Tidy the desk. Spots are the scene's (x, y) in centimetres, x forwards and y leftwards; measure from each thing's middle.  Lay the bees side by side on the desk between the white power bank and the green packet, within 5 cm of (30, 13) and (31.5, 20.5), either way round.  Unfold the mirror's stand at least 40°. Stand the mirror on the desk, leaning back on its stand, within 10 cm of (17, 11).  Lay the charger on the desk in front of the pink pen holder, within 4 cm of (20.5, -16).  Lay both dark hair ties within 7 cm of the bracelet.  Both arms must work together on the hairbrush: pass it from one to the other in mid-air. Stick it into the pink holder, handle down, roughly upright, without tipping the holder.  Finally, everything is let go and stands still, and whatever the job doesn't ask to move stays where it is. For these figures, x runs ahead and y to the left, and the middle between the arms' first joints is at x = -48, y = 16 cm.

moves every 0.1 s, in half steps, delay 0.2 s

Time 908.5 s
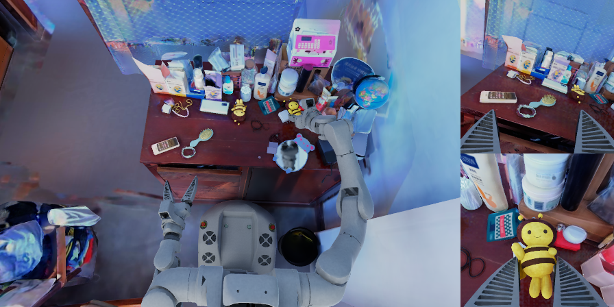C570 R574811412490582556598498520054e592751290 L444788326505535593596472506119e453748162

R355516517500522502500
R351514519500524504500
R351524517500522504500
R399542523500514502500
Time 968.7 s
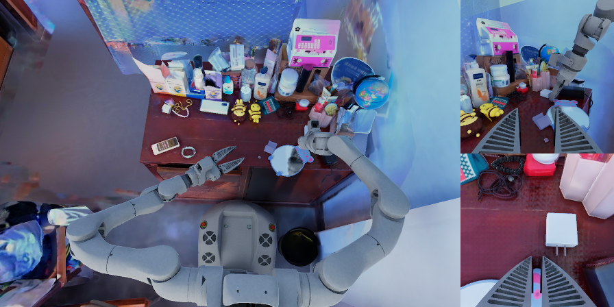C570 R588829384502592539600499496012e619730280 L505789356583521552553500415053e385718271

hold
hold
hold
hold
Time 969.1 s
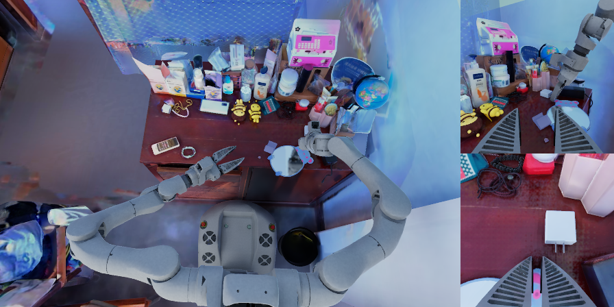C570 R588829384502592539600499496012e620730279 L505789356583521552553500415053e385718271

hold
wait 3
R500472506
R501442514
R498424510507504516500
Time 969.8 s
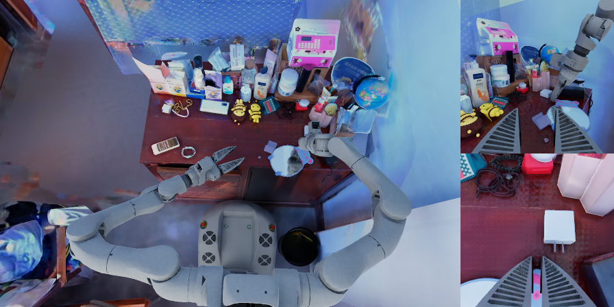C570 R588829383503592539600499495012e620730278 L505789356583521552553500415053e385718271

R498426502513510531500
R503458484516516547500
R501486472519518555500
R508508460517518555500
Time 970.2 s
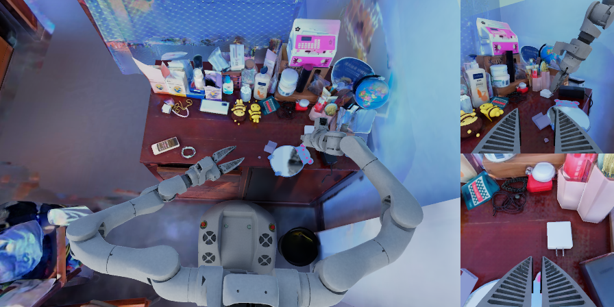C570 R586816384489589545598516491012e625727272 L505789356583521552553500415053e385718271

R508506460517518555500
R506508460517520555506
R506512460515518557506
R509510472509512532500
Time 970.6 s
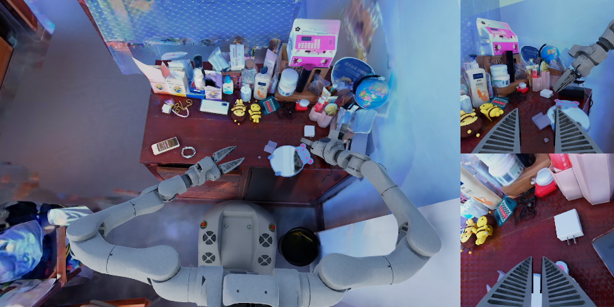C570 R584814378462571559582556485012e633728251 L505789356583521552553500415053e385718271

R508508466509512530500
R491454486526516547500
R492446462533522561509e500486466
R495462428531522563509
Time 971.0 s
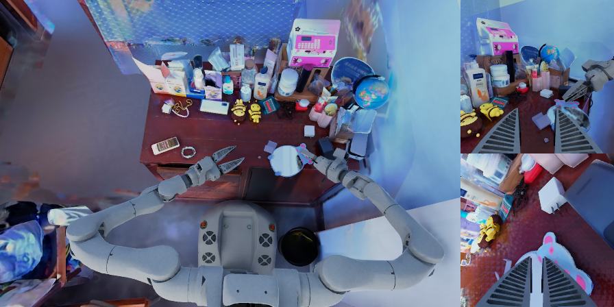C570 R583822367449556565561577481016e634727241 L505789356583521552553500415053e385718271

R490476404527520557512
R480514369516516551509
R479558383508510540508
R478586415505506530505
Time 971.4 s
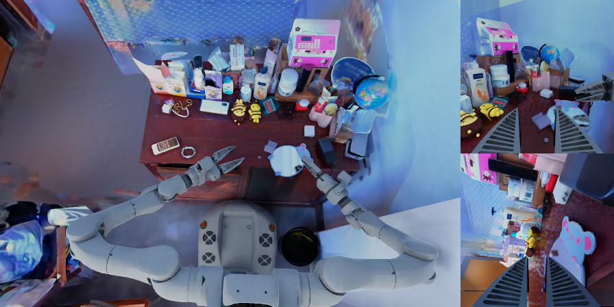C570 R581813352445517582520598494028e634729237 L505789356583521552553500415053e385718271

R476584455503498514500
R477574477496494504500e478566505
R490538492e489534488
R495528478
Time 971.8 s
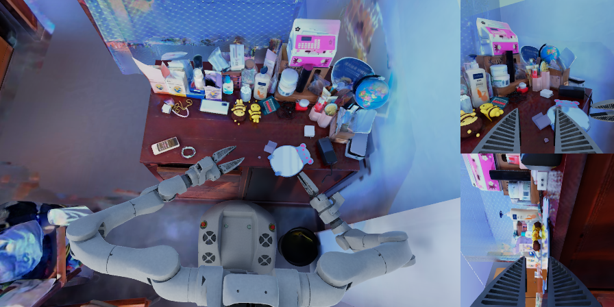C570 R578825341447503585503600499032e631740244 L505789356583521552553500415053e385718271

R496508490
R496498498
R494498500
R494498500
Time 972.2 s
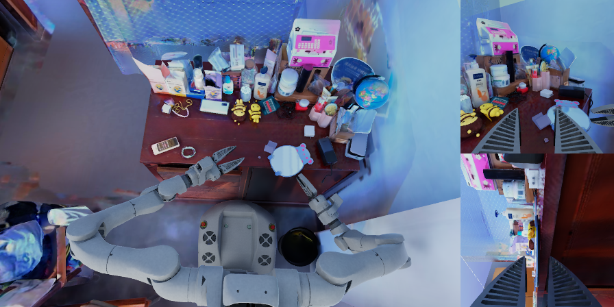C570 R578829339446504584503600497032e630744242 L505789356583521552553500415053e385718271

R494498500
R496498500
R496498500
R496498500
R496498500
R496498500
R496498500
R488498511
R483500521500502500500
R481498527
R483496529e496516490
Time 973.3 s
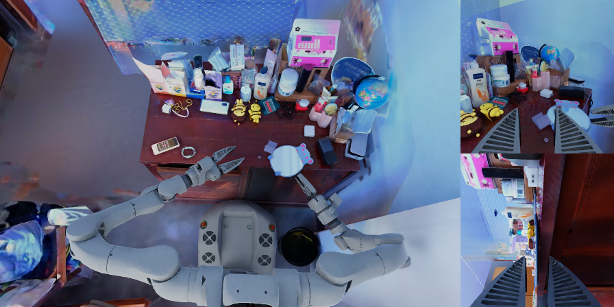C570 R577830340446505584502600496032e629744242 L505789356583521552553500415053e385718271

R483496529e495518486
R490516504
R492512500
R496502502
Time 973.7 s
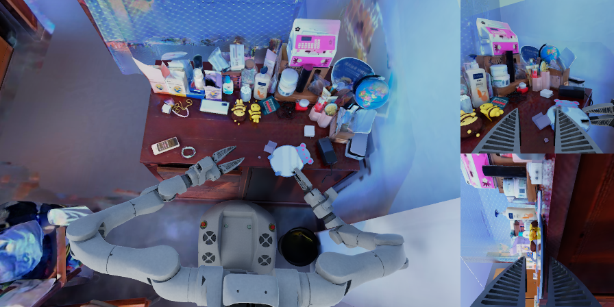C570 R573829346447504585503600497032e629746242 L505789356583521552553500415053e385718271

R502502500500502500468
R502502500500502500468
R502500500500500500487
R502500502500500500494
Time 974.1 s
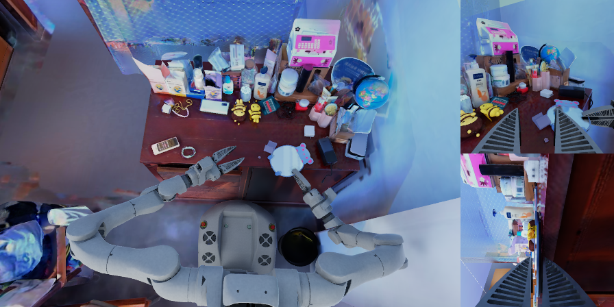C570 R572829346447504585502600497010e628747242 L505789356583521552553500415053e385718271

R502500502500500500494
R502500502502500500494
hold
hold
hold
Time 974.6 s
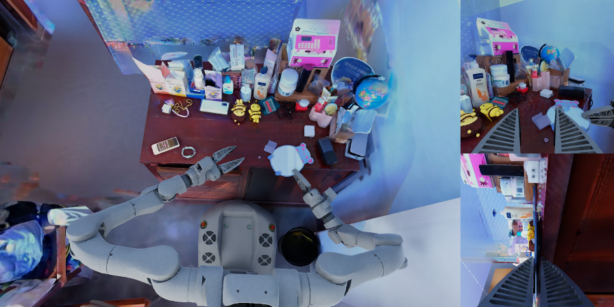C570 R572830347447504585502600497006e628747242 L505789356583521552553500415053e385718271

hold
R512488491
R523478483
R519450487
R512424497
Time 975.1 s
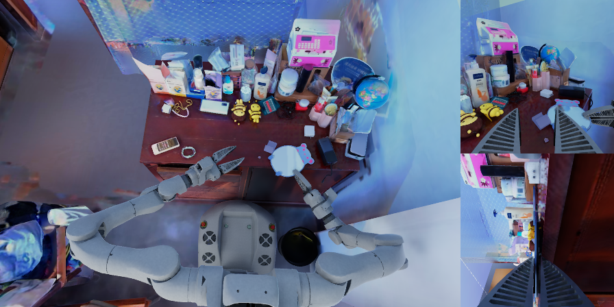C570 R574829345447504585502600497006e629746241 L505789356583521552553500415053e385718271

R487410529498494508494e518454465
R466404554497490514494e511468483
R451416556493486516494
R443416565495484516494
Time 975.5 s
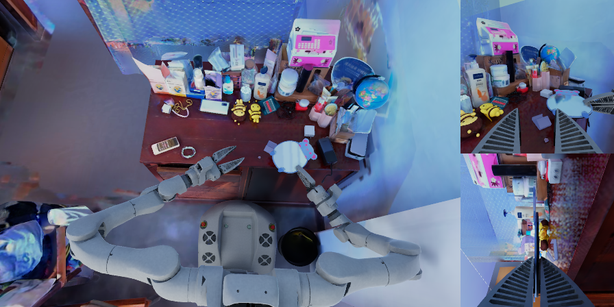C570 R572814348444503583499600496006e632738236 L505789356583521552553500415053e385718271

R439406575497484518494
R437410573497482518494
R430432549499486514494
R421458528498490510494
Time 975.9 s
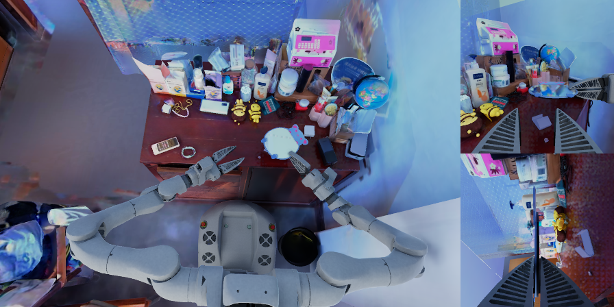C570 R561798360435500576487599490006e633736240 L505789356583521552553500415053e385718271

R434484505500494506494
R454494498
R478500497
R494502498
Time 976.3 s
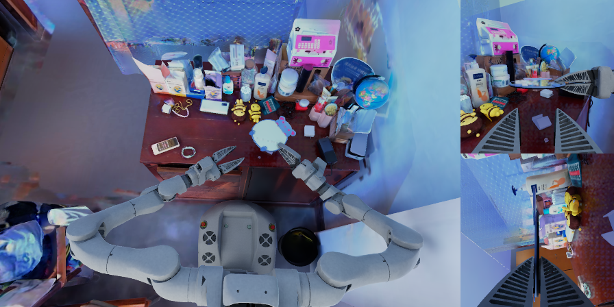C570 R548791365431496572482598488006e631737246 L505789356583521552553500415053e385718271

hold
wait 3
L517504511
L533508522
L556512535
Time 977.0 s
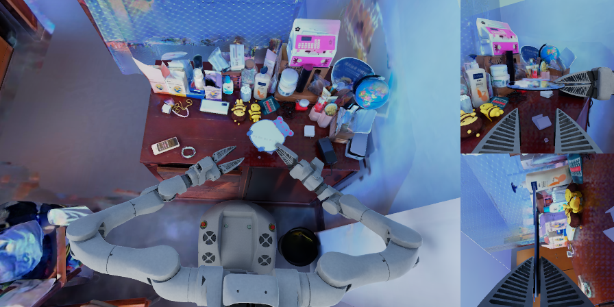C570 R546792365431495572482598489006e631738247 L506789357583521552553500415053e385718272

L572514545
L574514543
L570514537
L551512528
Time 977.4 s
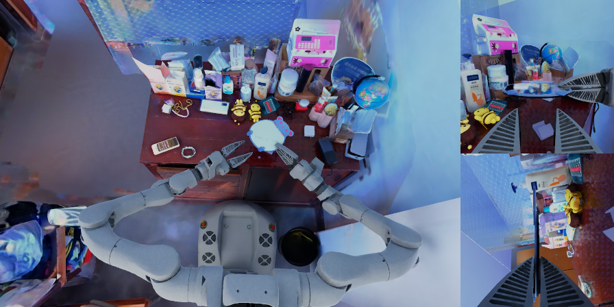C570 R546792365431495572482598489006e631738247 L517791364583521552553500415053e391722281

L537510518
L518506509
L506502504
hold
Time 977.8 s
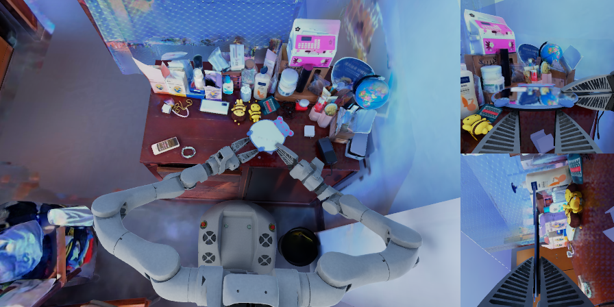C570 R546792365431495572482598489006e631738247 L526793369583521552553500415053e397725289

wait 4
L500496502
L500490504
L502486504
L502484504
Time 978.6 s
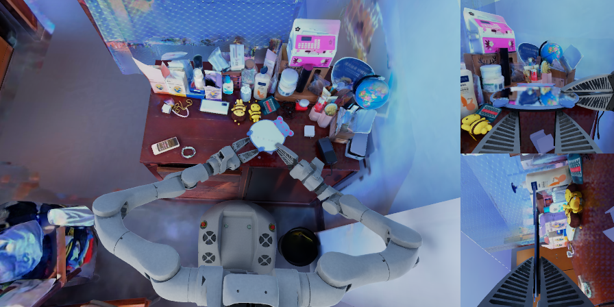C570 R546792365431495572482598489006e631738247 L526793370583522552553499415053e398725289

L502488504
L500492502
L500496500
L500496502
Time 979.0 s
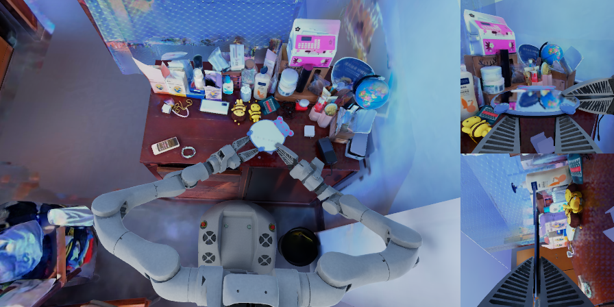C570 R546792365431495572482598489006e631738247 L526791370583522552553499415053e397724289

L500496502
L500496500
L500496500
L500496502
L502496502
L502496500
L500496500
L500496502
L500496502
L500494502
L502492502
L502492502
L502492500
L500492500
L500492502
L502492502
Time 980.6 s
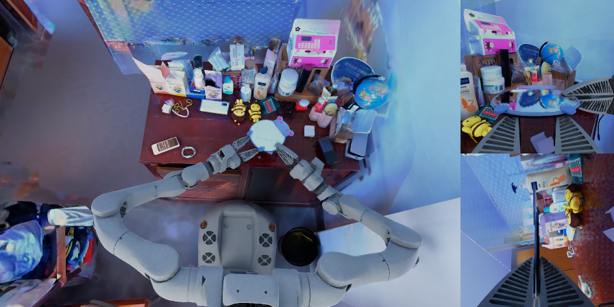C570 R546792365431495572482598489006e631738247 L526791370583522552553499415053e397724289

L502492502
L502492502
L502492502
L502492502
L502494500
L502494500
L500496500
L500496500
L502496500
L502496500
L500496500
L500496500
L502496500
L502496500
L500496500502500500495
L500496500502500500495
L500496500502500500495
L500496500502500500495
L500496500502500500495
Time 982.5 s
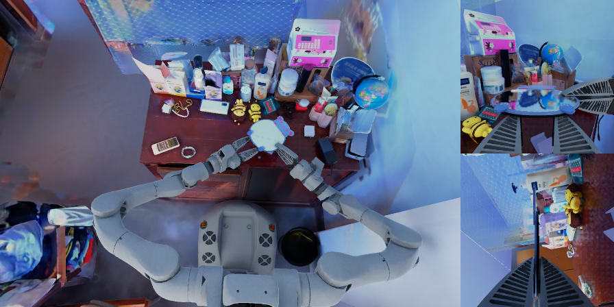C570 R546791365431495572482598489006e631738247 L526791370583522552553499415047e397723289

L500496500502500500495
L502496500502500500495
L502496500502500498495
L500496500500500498508
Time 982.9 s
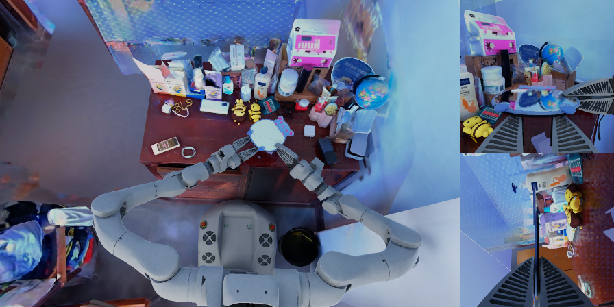C570 R546791365431495572482598489006e631738247 L526791370583522552553500415042e397723289

L498498502500500500495
L500498502500500500495
L500498502500500500495
hold
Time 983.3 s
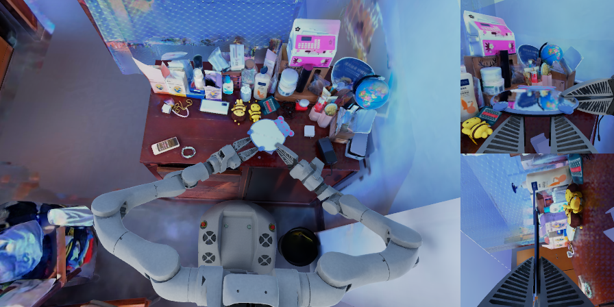C570 R546791365431495572482598489006e631738247 L527791370583521552553500415037e397724289

hold
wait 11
L498498502500500500519
L498498502500500500519
L498498502500500498511
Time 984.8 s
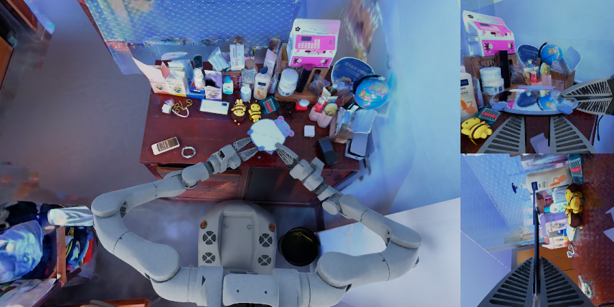C570 R546791365431495572482598489006e631738247 L527791370583522551553500415038e397723289

L504500496
L504500494
L504498494
L504498494
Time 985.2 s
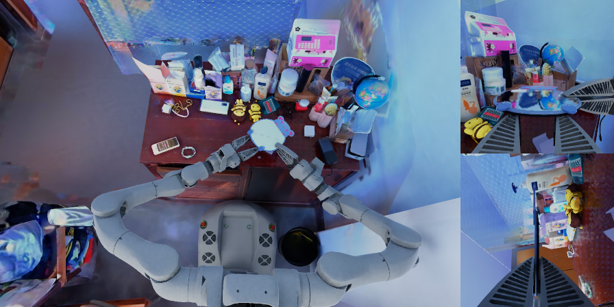C570 R546791365431495572482598489006e631738247 L526791371583521552553500415052e397723289

L504498496
L504496496
L504496496
L504496494
L504496494
L506496496
L506496496
L506498496
L506498496
L504496496
L504496496
L506496496
L506496494
L504496496
L504496496
L504496496500500500495
L506496496500500500495
L504496496500500500495
L502496498500500498495
L502496498502500498495
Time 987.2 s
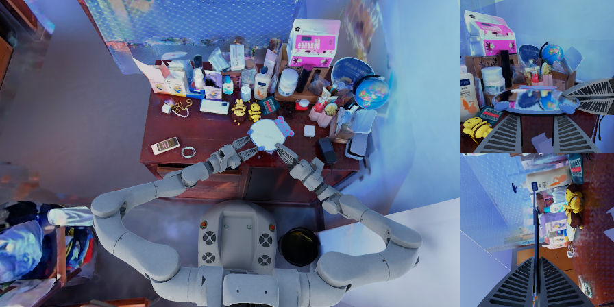C570 R546791365431495572481598489006e631738247 L526791370583522552553500415047e397723289

L502496500502500498495
L500496502502500500495
L500496502500500500495
L500496500500500500495
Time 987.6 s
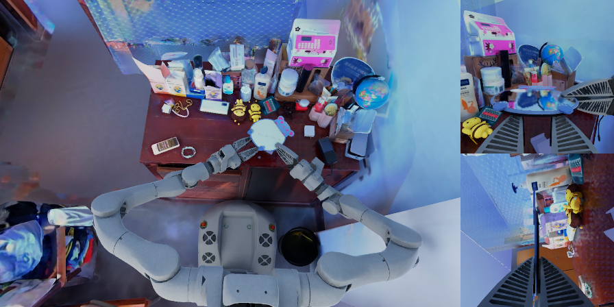C570 R546791365431495572481598489006e631738247 L527791370583522552553500415039e397723289

hold
hold
hold
hold
